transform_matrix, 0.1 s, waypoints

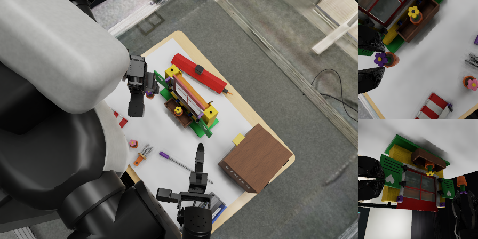R 270 -166 172, 67 66 -34, 24 24 94, 0. L 251 121 155, 9 6 -99, -73 69 -3, 27. Camera 117 -236 1142, 15 19 -97, 78 -62 0
right matrix: -0.705 0.240 0.667 0.270 0.709 0.240 0.663 -0.166 -0.001 0.941 -0.339 0.172; gripper: 0.000
left matrix: -0.681 -0.726 0.095 0.251 -0.724 0.687 0.062 0.121 -0.110 -0.026 -0.994 0.155; gripper: 0.027

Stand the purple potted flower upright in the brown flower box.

right matrix: -0.703 0.242 0.669 0.270 0.711 0.239 0.661 -0.165 0.000 0.940 -0.340 0.172
left matrix: -0.710 -0.701 0.071 0.271 -0.698 0.713 0.058 0.082 -0.091 -0.008 -0.996 0.145; gripper: 0.020
